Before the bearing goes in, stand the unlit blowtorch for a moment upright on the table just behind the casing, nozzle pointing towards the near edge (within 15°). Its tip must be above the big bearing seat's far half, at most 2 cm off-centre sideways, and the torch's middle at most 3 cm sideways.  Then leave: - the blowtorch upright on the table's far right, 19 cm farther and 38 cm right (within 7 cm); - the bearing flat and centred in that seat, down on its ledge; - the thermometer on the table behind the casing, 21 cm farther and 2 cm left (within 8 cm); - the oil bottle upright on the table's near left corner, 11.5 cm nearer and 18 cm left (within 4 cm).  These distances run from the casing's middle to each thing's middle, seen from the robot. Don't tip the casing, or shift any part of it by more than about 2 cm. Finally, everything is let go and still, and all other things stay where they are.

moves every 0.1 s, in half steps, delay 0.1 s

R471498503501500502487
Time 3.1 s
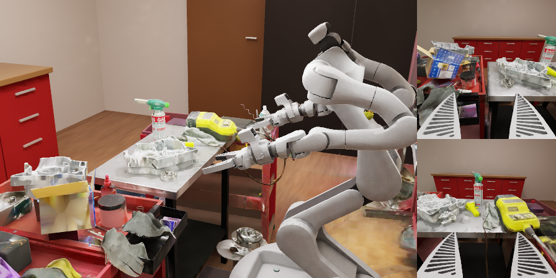C520 R552668748415537537538495592119e686614663 L503663627415537538540497592119e652610566

R440498507501500502487
R444496505501500502494
R440490507501500504500e478568541
R430490509e469576547
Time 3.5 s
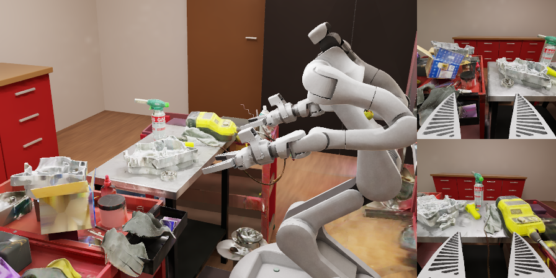C520 R543668749415537538539494592105e681625667 L503663627415537538540497592119e652610566

R418492505501500504500
R444492505
R445494507501500504500
R434498507
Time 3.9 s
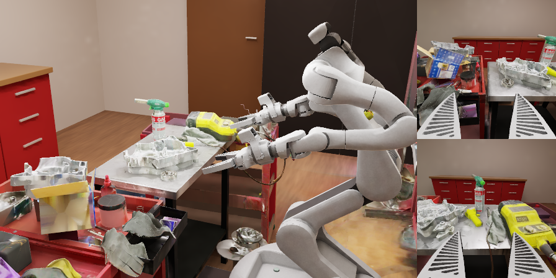C520 R532667750415535538539495592106e674636673 L503663627415537538540497592119e652610566

R421496508501502504500
R445492507
R447494506
R435498509501502502500
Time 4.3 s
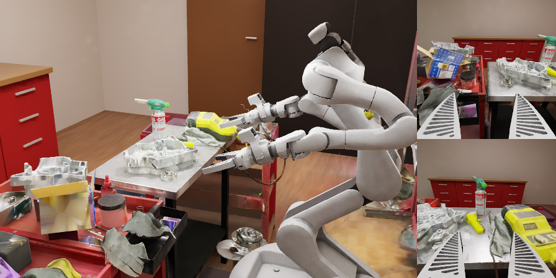C520 R520667752414533539540495592106e663646677 L503663627415537538540497592119e652610566

R422496510
R447496506501502502500
R447496506501504502500
R434500507500506500500
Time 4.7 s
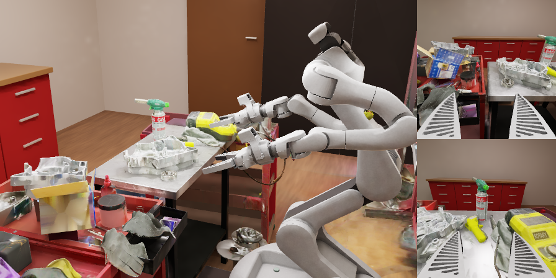C520 R508667753415533541541495591106e651652680 L503663627415537538540497592119e652610566

R421498508
R445494507499502503500e448518521
R447496506499504503500e450514520
R436502506500506500500
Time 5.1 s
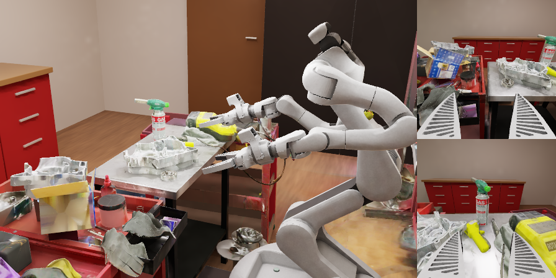C520 R497667755416532543544495590106e639655682 L503663627415537538540497592119e652610566

R420500504500506500500
R444496505
R446496505500504500500
R436502506499506498500
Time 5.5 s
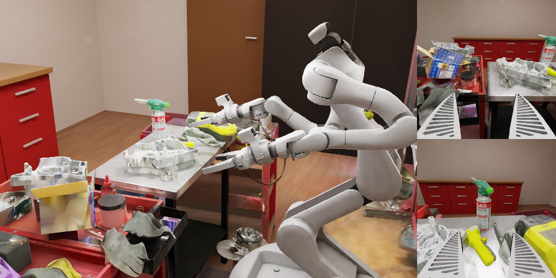C520 R484668757418533547548495588106e625657684 L503663627415537538540497592119e652610566

R422502505497506499500e426498519
R445498503e451502524
R445498503500506500500
R433502505500508500500
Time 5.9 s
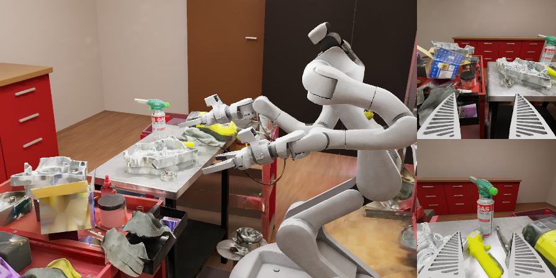C520 R473669758420534550551496586106e615656686 L503663627415537538540497592119e652610566

R423496503500508500500
R444492505e448492521
R452492504500504500500e458494525
R457494506500506500500
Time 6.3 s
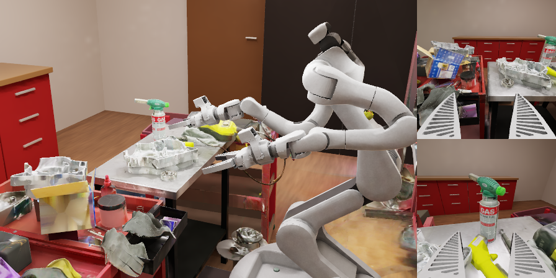C520 R461671759424536554556495583106e603653688 L503663627415537538540497592119e652610566

R458494502
R462494498499502503500e471494518
R473496502500504500500e477498524
R478494505
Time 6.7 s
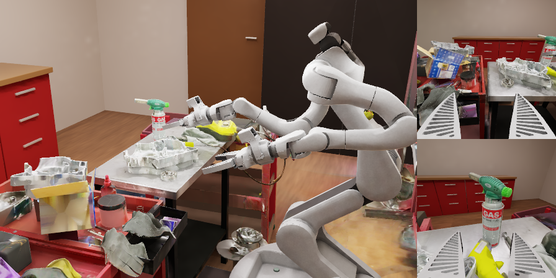C520 R455672760425537556558496581106e597652691 L503663627415537538540497592119e652610566

R479492502
R483494500
R485496500499502503500
R487496499e489500522
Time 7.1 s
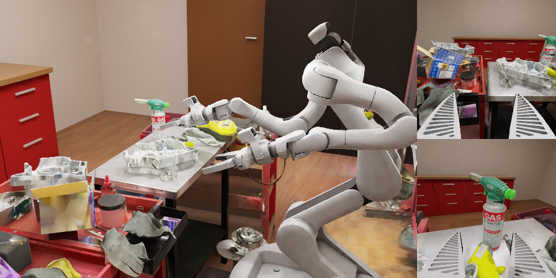C520 R452672760426536556559495581106e595651693 L503663627415537538540497592119e652610566

R487496499e489502526
R490494506
R493494503
R495496498
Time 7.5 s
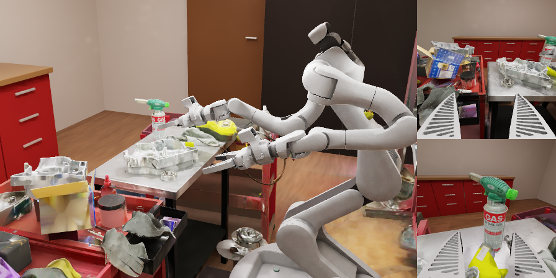C520 R451672761426536557560496580106e594651695 L503663627415537538540497592119e652610566

R497496497
R497496497
R497496497
R497496497
hold
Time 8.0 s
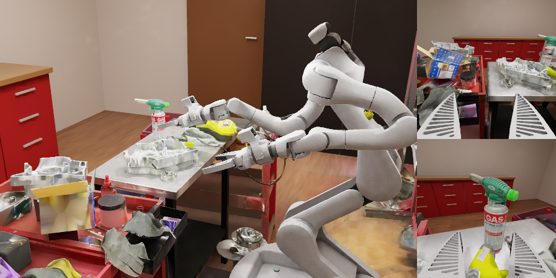C520 R450671760426536557559496580106e593651696 L503663627415537538540497592119e652610566

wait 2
R499502529
R496504560
R500502558
R481502544
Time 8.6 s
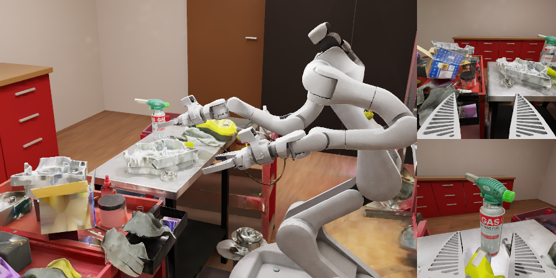C520 R450672766426536556559496581106e592651699 L503663627415537538540497592119e652610566

R466504539
R465502542
R478498526
R483498522
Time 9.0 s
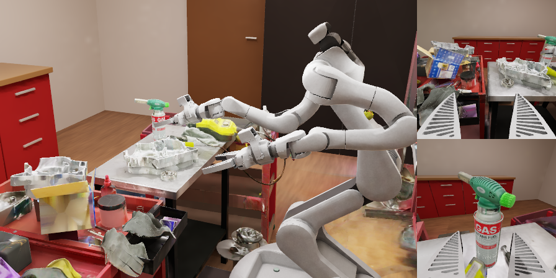C520 R444673772426536556559496581106e587649703 L503663627415537538540497592119e652610566

R481502523
R482502525e479490523
R484500519e483490522
R490496517
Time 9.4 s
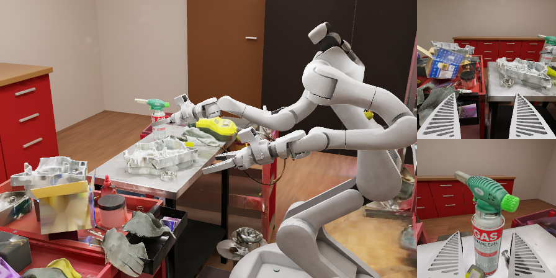C520 R440673776426536556559496580106e584647706 L503663627415537538540497592119e652610566

R489498511
R490500508
R490500506
R490500508
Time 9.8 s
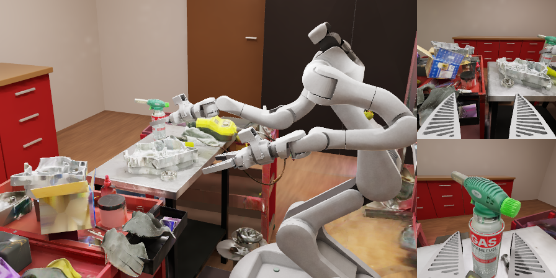C520 R439673777426536557559496580106e582646707 L503663627415537538540497592119e652610566

R490500508
R494500507
R500498504
R501500504
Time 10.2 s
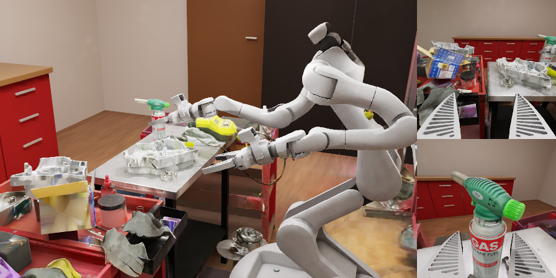C520 R437673778426536557559496580106e581645708 L503663627415537538540497592119e652610566

R501500504
R501502504
R502502506
R501500504
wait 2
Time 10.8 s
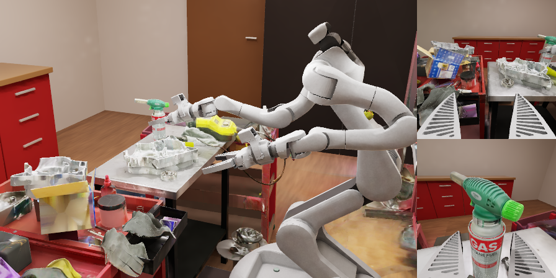C520 R437673778426536557559496580106e580645708 L503663627415537538540497592119e652610566

hold
R500500500499502498460
R500500500499502498460
R499502498500500500460
R500502500500500500460
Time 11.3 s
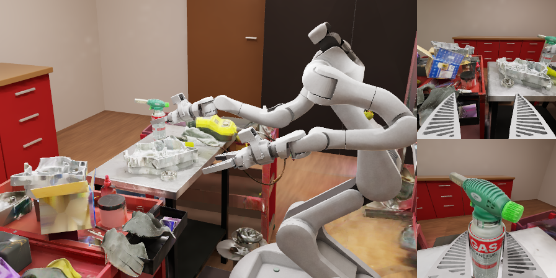C520 R437673778426536557560496580072e580645708 L503663627415537538540497592119e652610566

R500502500500500500460
R502502499500500500460
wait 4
R499492498500486500490
R499484498500472500490
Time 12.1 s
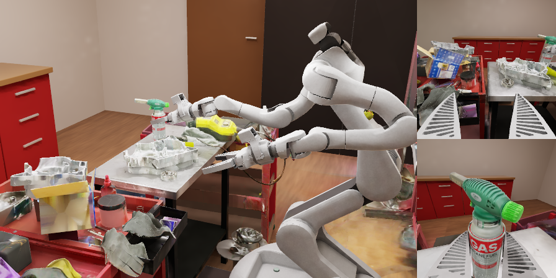C520 R437673777424536554557497582072e582646710 L503663627415537538540497592119e652610566

R502484506502466499490
R504488511504466499490
R504492511502466499490
R503492514503466501490
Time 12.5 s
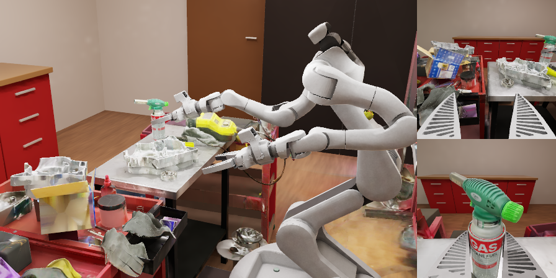C520 R437672776413537533534497594072e587648723 L503663627415537538540497592119e652610566

R503492514503466501490
R501488513503466501490
R498486512503466501490
R497486508503466503490
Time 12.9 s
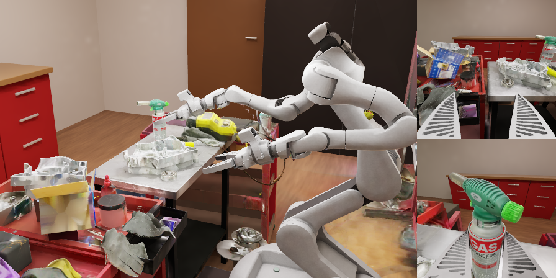C520 R438673777408538510510497599072e591646736 L503663627415537538540497592119e652610566

R497490508503470503490
R497494508503472501490
R496496506501478502490
R496500506501490502490
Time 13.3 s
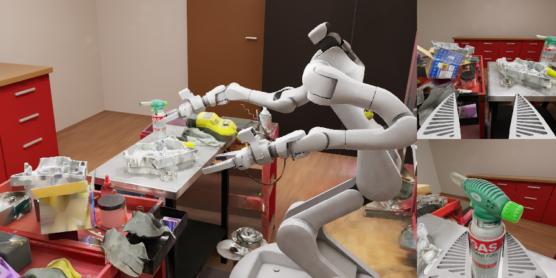C520 R438673777407537493491496600072e590642744 L503663627415537538540497592119e652610566

R495504504
R497504499
R497504497
R499504496
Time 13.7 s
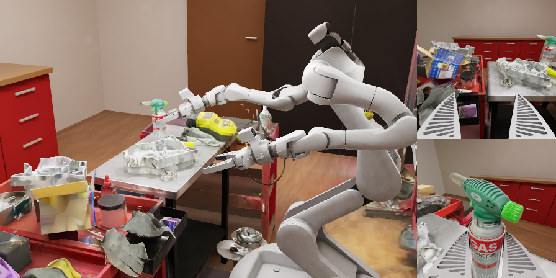C520 R437673778407536491489496599072e589640746 L503663627415537538540497592119e652610566

R499504496
R499504496
R499502496
R499502496
R499502496
hold
R499502498502498499528
R499502498500498500528
R500502500500500500526
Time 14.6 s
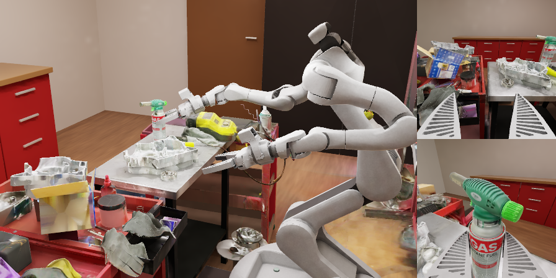C520 R438674778407537490488496599094e589640746 L503663627415537538540497592119e652610566

R499492503501500502505
R498492501
R501496502
hold
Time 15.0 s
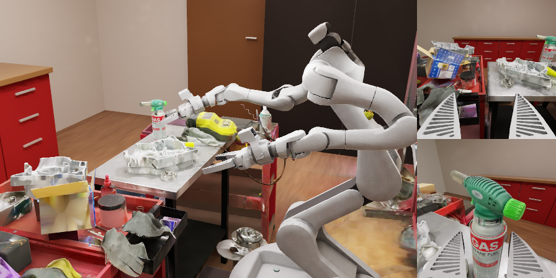C520 R437673778407536491488496599098e589641744 L503663627415537538540497592119e652610566

R499498503500516500500
R499498503500530500500
R504510490497534497500
R506514489497534497500
R504512488497534499500
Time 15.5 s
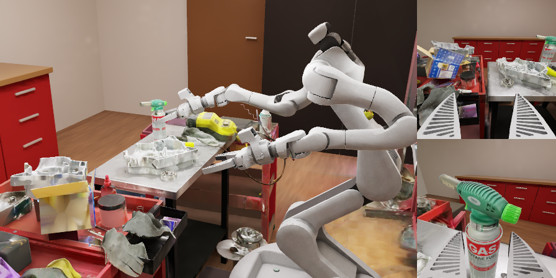C520 R437672780407536510508494599098e591645738 L503663627415537538540497592119e652610566

R503512490497534499500
R503510492497534499500
R503508492497534499500
R503508492497534499500
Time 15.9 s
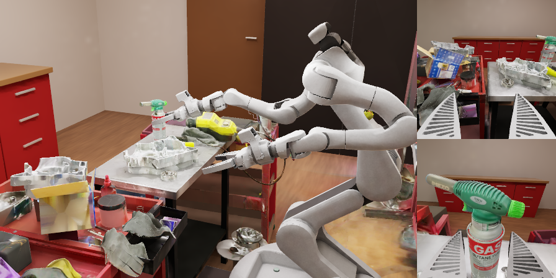C520 R437672780413535535536495593098e588648724 L503663627415537538540497592119e652610566

R501508491497534499500
R500508489497534499500
R495498487498534501500
R491498484498518501500
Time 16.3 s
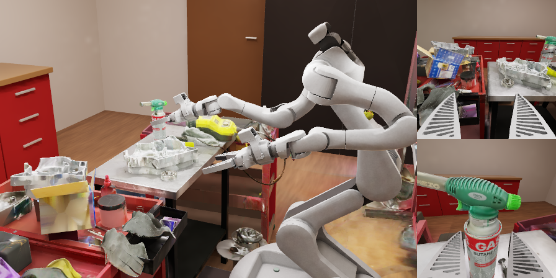C520 R438674781424536554556495583098e583647713 L503663627415537538540497592119e652610566

R491496484
R499498496
hold
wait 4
R499498498500500500460
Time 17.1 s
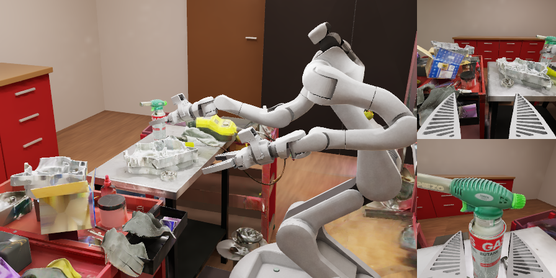C520 R437673779426537557560496580098e580645708 L503663627415537538540497592119e652610566

R499500498500500500460
R499500498500500500460
R499500498500500500460
R500500500500500500460
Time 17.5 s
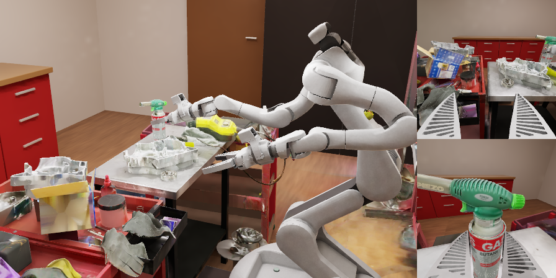C520 R437673778426537557560496580072e580645708 L503663627415537538540497592119e652610566

R500500500500500500460
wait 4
R500492500500486500490
R497482499500472500490
R502486506500466500490
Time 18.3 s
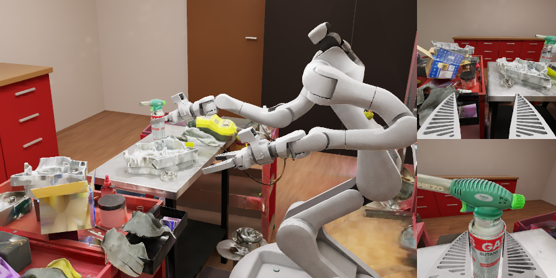C520 R436671777421537549551496586072e583646713 L503663627415537538540497592119e652610566

R506496510500466500490
R510500515502468499490
R509500516502468499490
R508500514500466500490
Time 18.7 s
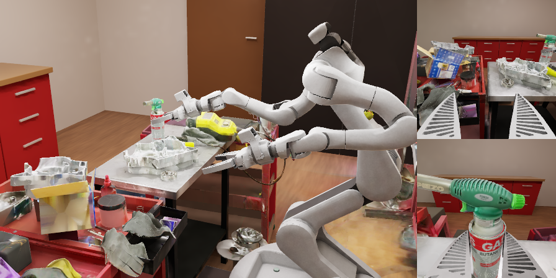C520 R436671776412537530531496595072e588648724 L503663627415537538540497592119e652610566

R505494517501466502490
R501486519501468504490
R500488515501466504490
R499492509501468502490
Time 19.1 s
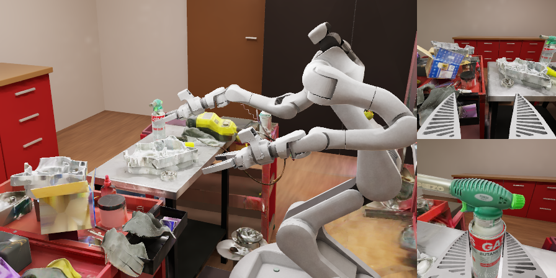C520 R437673776407537504503496600071e591645739 L503663627415537538540497592119e652610566

R499492513501474502490
R497494510501480502490
R497498510501490502490
R499502509
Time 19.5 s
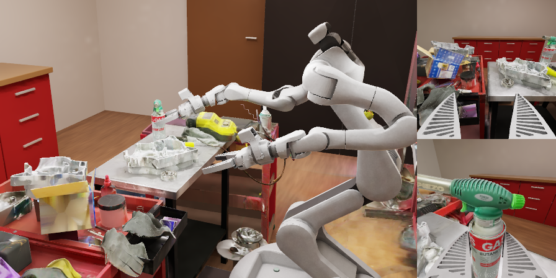C520 R437673777407537491489496599071e589640745 L503663627415537538540497592119e652610566

R500500504
hold
hold
hold
R501500502500500500529
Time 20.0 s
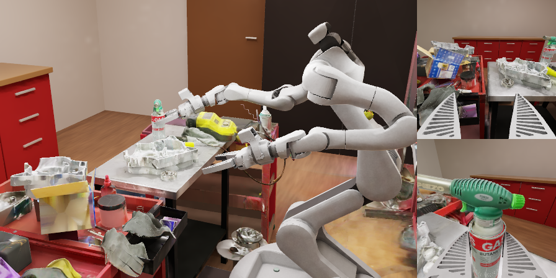C520 R437673778407536491489496599071e589640746 L503663627415537538540497592119e652610566

R501500502500500500529
R501500502500500500527
R500500500500500500505
hold
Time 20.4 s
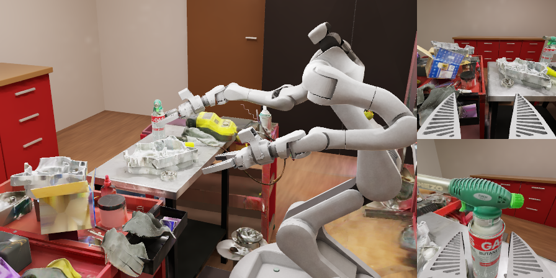C520 R437673778407537491489496599098e589640745 L503663627415537538540497592119e652610566

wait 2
R500498500500516500500
R499498503500532500500
R503510492497536499500
R506514487496536500500
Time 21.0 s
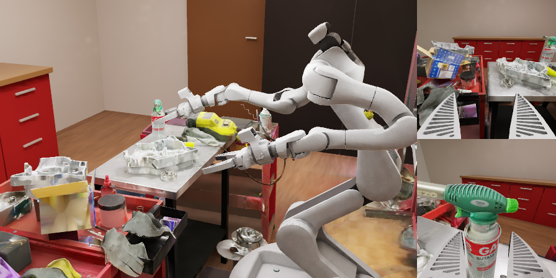C520 R436671780407536505503494600098e590643741 L503663627415537538540497592119e652610566

R505512491496538500500
R505510491497538499500
R505508491497538499500
R503508492496538500500
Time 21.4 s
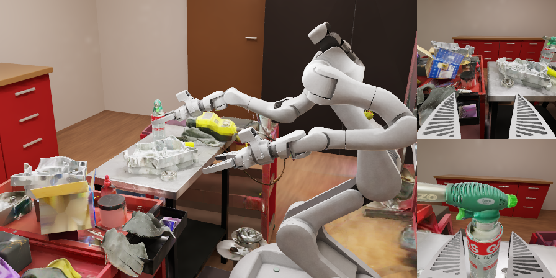C520 R437672779411535530530494595098e589648727 L503663627415537538540497592119e652610566

R503510492496538500500
R503510492496538500500
R498500490496538501500
R495498487498538501500
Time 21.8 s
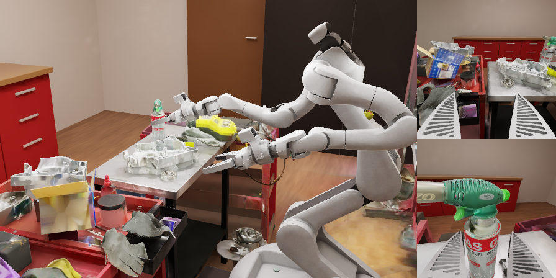C520 R438673780423536553555495583098e583646712 L503663627415537538540497592119e652610566

R492498486498536501500
R492496486498536501500
R494496490498522501500
R495496493496506501500
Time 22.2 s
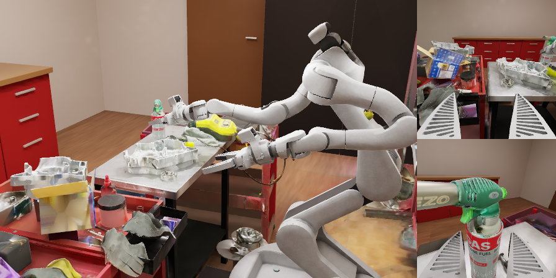C520 R437673779439536570574494567098e573638701 L503663627415537538540497592119e652610566

R501500504
R504504505
R505508502
R505508502
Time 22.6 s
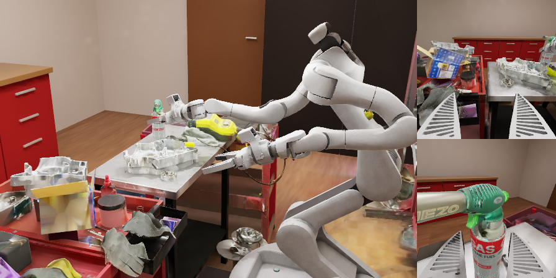C520 R437672778439536571575496566098e571636700 L503663627415537538540497592119e652610566

R503508501
R503508501
R502506499
R502504499
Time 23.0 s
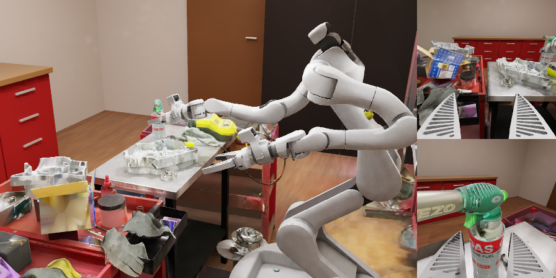C520 R437672779440536571575496566098e571636700 L503663627415537538540497592119e652610566

hold
hold
hold
R500500500500500500460
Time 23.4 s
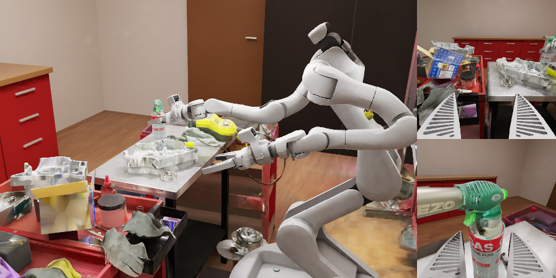C520 R437673779440537571575496566098e572636700 L503663627415537538540497592119e652610566

R500500500500500500460
R500500500500500500460
R500500500500502500460
R500500500500502500460
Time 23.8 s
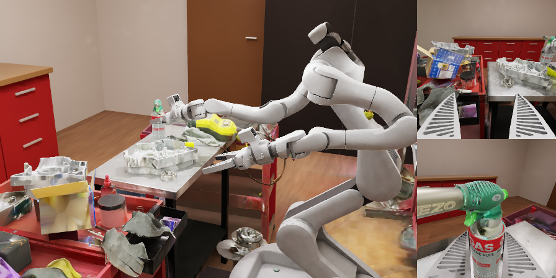C520 R437673779440537571575496566072e572636700 L503663627415537538540497592119e652610566

R500500500500500500460
hold
hold
hold
